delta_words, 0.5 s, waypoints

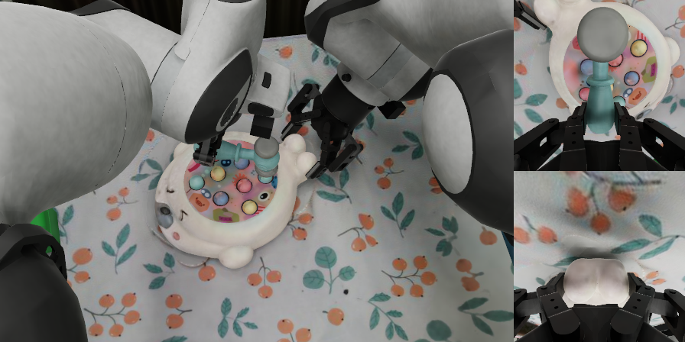R 71 796 447, -52 81 -28, 48 0 -88, 71. L -68 716 415, -12 99 1, -18 -1 -98, 30. Camera 834, 0 89 46, 100 0 0

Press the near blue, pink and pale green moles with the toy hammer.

R down 6 away 1 tipaway 0 close 40 L right 1 down 24 away 4 tipnear 1 ccw 1 close 30
